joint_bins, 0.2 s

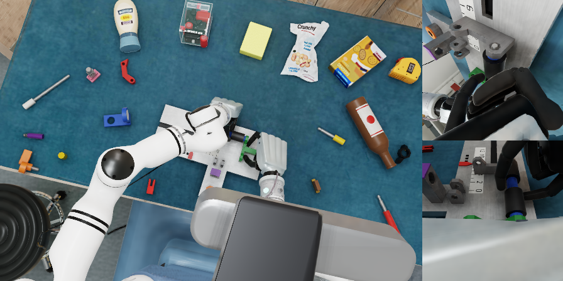R joints 38 -113 23 -89 -37 67 -38, 398 -61 30, 7 76 -65, 100 -10 -1, 25, tips -30 81 134, -35 121 133, -30 80 72, -46 83 67, -64 89 60. L joints -91 -108 -44 -36 -74 49 131, 430 -4 38, -57 -46 -68, 79 -7 -61, 24, tips 34 81 133, 39 121 132, 32 81 71, 49 85 65, 65 90 57. Camera 194 1 1125, 19 4 -98, 20 -98 0

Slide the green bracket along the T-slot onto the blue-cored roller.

128 128 128 128 128 128 128 75 128 128 128 128 128 128 128 128 128 128 128 128 128 128 128 109 141 202 128 54 100 124 79 128 128 128 128 128 128 128 128 128 128 128 128 128 128 128
